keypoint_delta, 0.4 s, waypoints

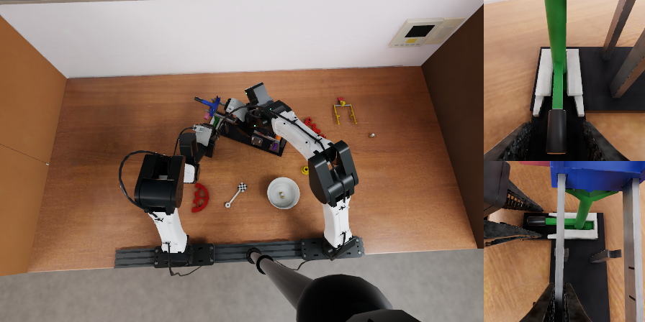R -21 837 420, -58 78 23, 36 0 93, 5. L -126 922 412, 30 51 80, 94 1 -35, 39. Camera 949, 0 95 31, 100 0 0

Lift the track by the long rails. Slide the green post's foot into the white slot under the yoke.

R500501500490499475510500526 L500500500505499498497500501
